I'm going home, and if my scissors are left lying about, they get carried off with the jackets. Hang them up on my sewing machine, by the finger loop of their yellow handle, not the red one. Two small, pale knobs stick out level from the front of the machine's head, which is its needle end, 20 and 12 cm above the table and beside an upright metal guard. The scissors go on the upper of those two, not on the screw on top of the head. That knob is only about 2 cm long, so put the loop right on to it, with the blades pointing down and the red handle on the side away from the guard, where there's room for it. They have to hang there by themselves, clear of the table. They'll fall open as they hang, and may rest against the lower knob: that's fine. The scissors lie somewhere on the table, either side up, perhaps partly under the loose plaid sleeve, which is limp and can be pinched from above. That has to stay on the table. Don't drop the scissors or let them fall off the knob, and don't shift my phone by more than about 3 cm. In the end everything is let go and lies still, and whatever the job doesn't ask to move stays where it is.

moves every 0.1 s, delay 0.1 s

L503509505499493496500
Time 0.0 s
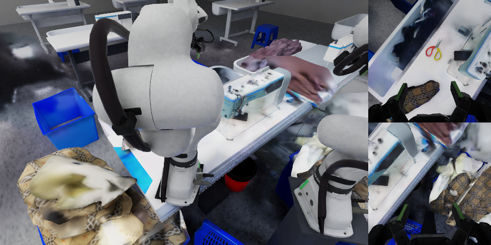C540 R668593439509589545598500479086e622546297 L505588473510587548597502477086e489547323

L506517511497487492500
L509525516496481489500
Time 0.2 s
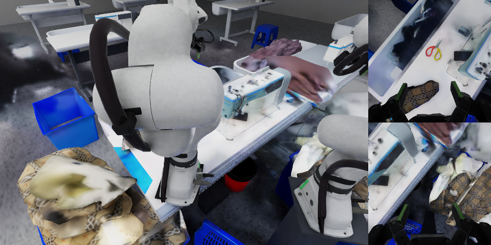C540 R668593439509589545598500479086e622546297 L505590474510587548598499481086e489546324

L511529519495478487500
L511530521495477487500
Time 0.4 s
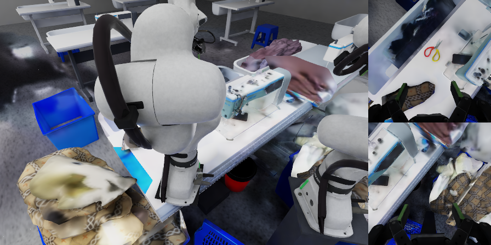C540 R668593439509589545598500479086e622546297 L506594476511588547599493490086e491544326

L511530521494476487500
L511530521494476486495
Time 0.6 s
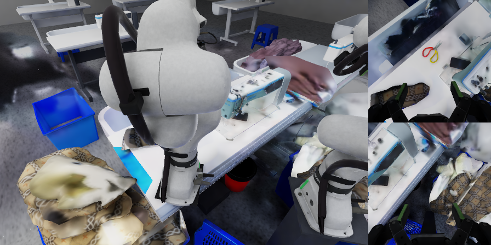C540 R668593439509589545598500479086e622546297 L508599479512588546599485505085e493540330

L511529521494476486495
L511529522495476487494
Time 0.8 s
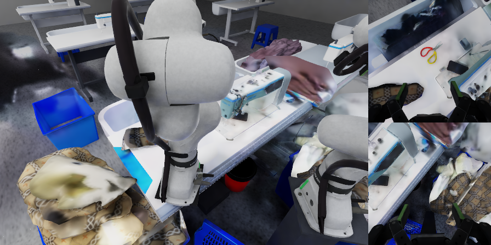C540 R668593439509589545598500479086e622546297 L510603481512589545597479514081e495537333

L511529522495476487500
L511529522494476487500
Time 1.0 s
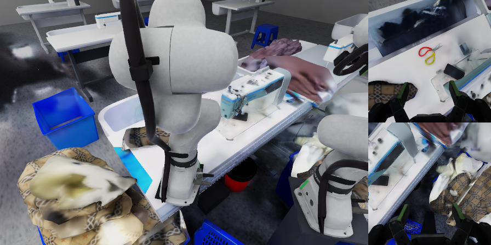C540 R668593439509589545598500479086e622546297 L511607484513589544593474525079e496534338

L511529521494476487500
L510529522494476487500
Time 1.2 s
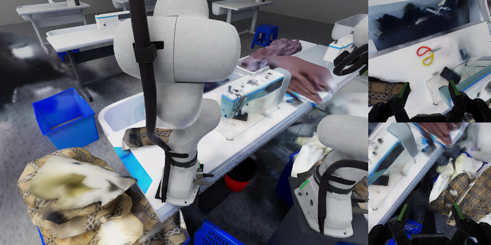C540 R668593439509589545598500479086e622546297 L513612486514589543588469537079e497531343

L511529522494475487500
L511528523494475488500
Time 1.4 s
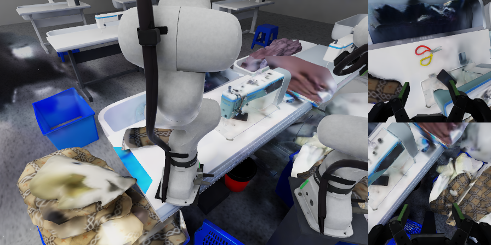C540 R668593439509589545598500479086e622546297 L514617489515590542578464550079e499528349

L511528523494476488500
L512527524494476488495
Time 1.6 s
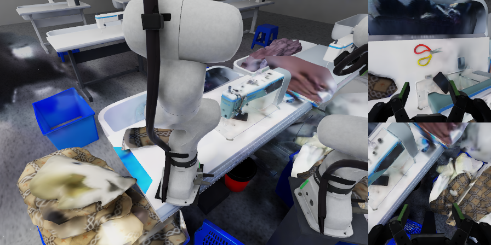C540 R668593439509589545598500479086e622546297 L515621491515590541572462558079e500526353

L512527525493476487495
L512527526493476488494
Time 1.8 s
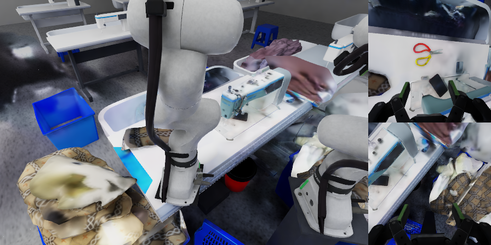C540 R668593439509589545598500479086e622546297 L517625493516590540562459567074e501524359

L512527527493476488500
L513527527493475488500
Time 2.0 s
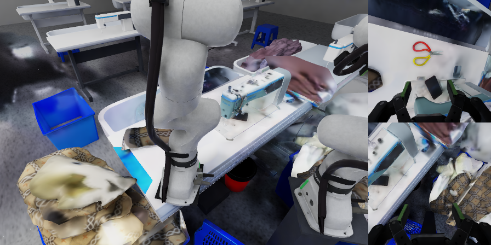C540 R668593439509589545598500479086e622546297 L518629496516591539551459575072e501522366

L513527527494475488500
L513528527494475488500
